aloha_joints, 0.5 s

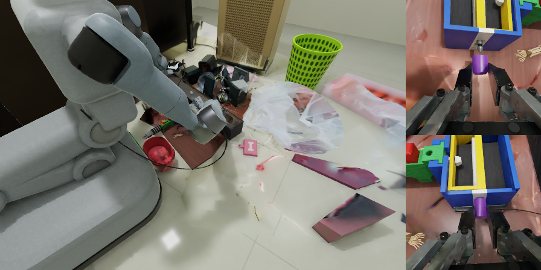R joints -25 74 -46 55 11 -4 -42, 408 101 40, -4 67 -75, 100 7 1, 15. L joints -3 -56 120 -42 -76 -29 52, 398 274 41, -16 -57 -81, -97 -5 23, 19. Camera -97 -660 893, 43 53 -74, 77 -63 0
[-0.058, -0.985, 2.100, -0.727, -1.330, -0.511, 0.900, 0.18, -0.444, 1.284, -0.801, 0.962, 0.193, -0.062, -0.729, 0.15]

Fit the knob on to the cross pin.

[-0.066, -0.993, 2.102, -0.749, -1.327, -0.500, 0.880, 0.00, -0.444, 1.284, -0.801, 0.962, 0.193, -0.062, -0.729, 0.00]
